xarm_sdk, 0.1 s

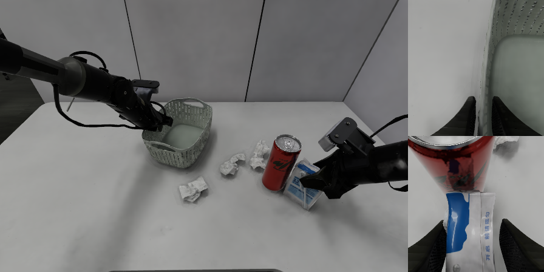R 283 -244 88, 42 42 -80, 70 -71 0, 44. L 474 128 60, 49 -18 -85, -27 -96 5, 13. Camera 20 -9 441, 74 0 -68, 0 -100 1
right.set_servo_cartesian([282.9, -244.4, 87.7, -179.9, -36.5, 44.6])
right.set_gripper_position(372)
left.set_servo_cartesian([474.3, 128.5, 59.6, 176.6, -31.1, -13.9])
left.set_gripper_position(107)

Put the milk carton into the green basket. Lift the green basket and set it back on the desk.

right.set_servo_cartesian([277.2, -242.5, 84.0, -179.6, -36.0, 44.8])
right.set_gripper_position(368)
left.set_servo_cartesian([473.9, 128.1, 60.0, 176.7, -31.5, -13.9])
left.set_gripper_position(102)
